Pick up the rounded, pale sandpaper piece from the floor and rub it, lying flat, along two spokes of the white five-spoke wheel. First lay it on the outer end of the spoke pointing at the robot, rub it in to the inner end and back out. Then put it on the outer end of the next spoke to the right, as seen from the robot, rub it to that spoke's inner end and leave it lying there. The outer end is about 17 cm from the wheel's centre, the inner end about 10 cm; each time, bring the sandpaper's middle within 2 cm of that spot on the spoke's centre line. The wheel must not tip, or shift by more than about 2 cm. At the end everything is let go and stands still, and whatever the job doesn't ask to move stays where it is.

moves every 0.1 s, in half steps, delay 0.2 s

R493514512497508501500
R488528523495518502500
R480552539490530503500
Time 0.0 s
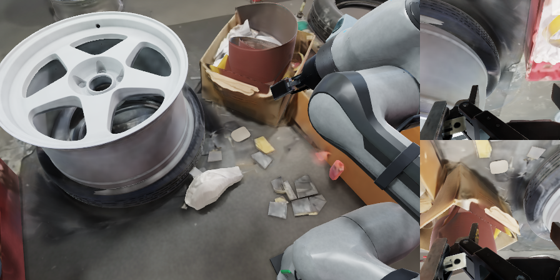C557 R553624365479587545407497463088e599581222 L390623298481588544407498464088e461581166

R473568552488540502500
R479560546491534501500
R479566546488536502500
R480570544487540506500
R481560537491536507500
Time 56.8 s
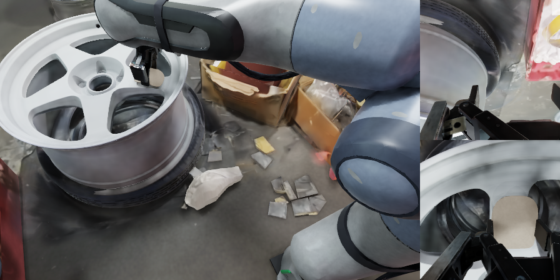C557 R465626379485599505485503401054e561558292 L390623298481588544407498464088e461581166

R510478496494492504490
R507476492494496504490
R506476491494498504490
R506474491494498504490
R506474491494500504490
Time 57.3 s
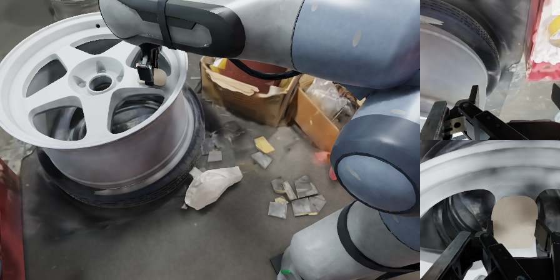C557 R466626380485599504490503401054e561558292 L390623298481588544407498464088e461581166

R506474496496500505490
R505476498
R505484498
R506490496
R504496495
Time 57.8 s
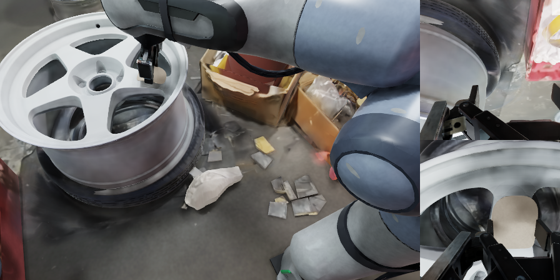C557 R466623379483599501491500400054e561558292 L390623298481588544407498464088e461581166

R503500497
R503504499
R503506499
R503506499
R503506499
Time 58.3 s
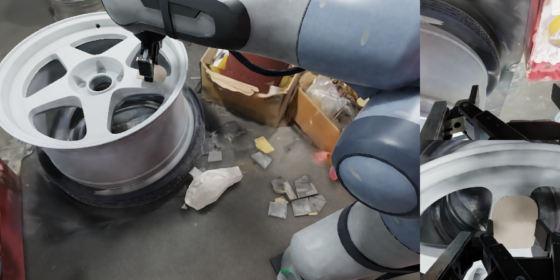C557 R467622379483599501491500400054e562557291 L390623298481588544407498464088e461581166

R503504499
R500502500
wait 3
R504510500
R509522499
R509528499
R508532501
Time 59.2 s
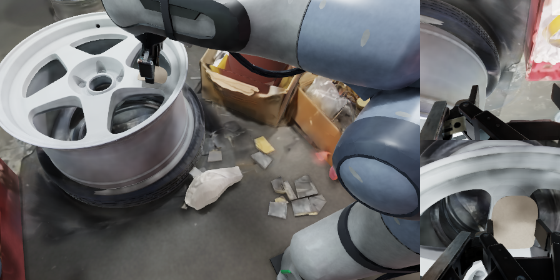C557 R468624379484599501491500400054e562557291 L390623298481588544407498464088e461581166

R504528502
R500522500
R497516501
R497510501
R497506501
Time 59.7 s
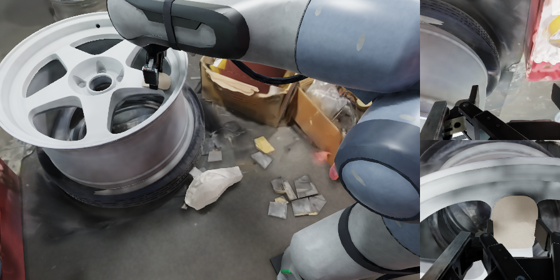C557 R469629378484599501490500400054e562557290 L390623298481588544407498464088e461581166

R497508501
R488504502
R480500503
R471496503501500503490
R462494504
R453492505501500507490
R448490507500500511490
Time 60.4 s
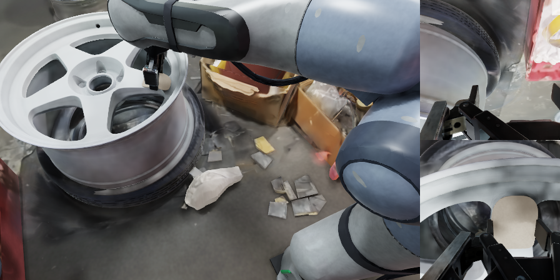C557 R468629378483599502490500400054e562557290 L390623298481588544407498464088e461581166

R447490509500500511490
R446492511498500510490
R444492510498500506490
R441494508
R437498511
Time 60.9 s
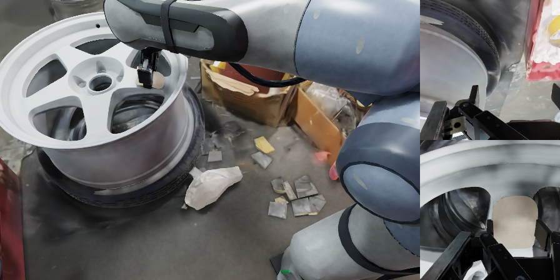C557 R464627378479598504491502400054e562557290 L390623298481588544407498464088e461581166

R441502513
R448504516
R454506518498504495490
R456506517497504490490
R456506517499504487490
